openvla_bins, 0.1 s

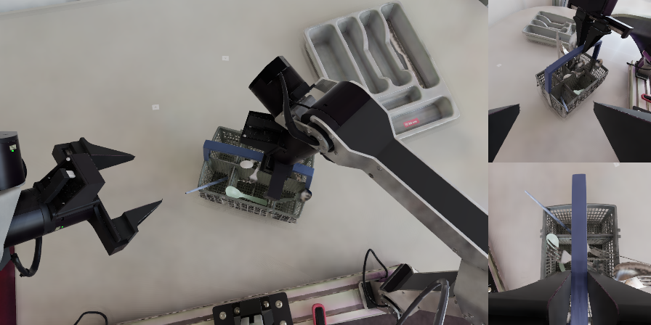R 42 -6 561, -26 20 94, 28 -92 27, 16. L -157 29 476, 59 -21 78, 57 79 -22, 87. Camera 761, 0 -26 -97

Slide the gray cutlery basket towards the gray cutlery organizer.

137 129 128 128 132 142 0 128 128 128 128 128 128 255
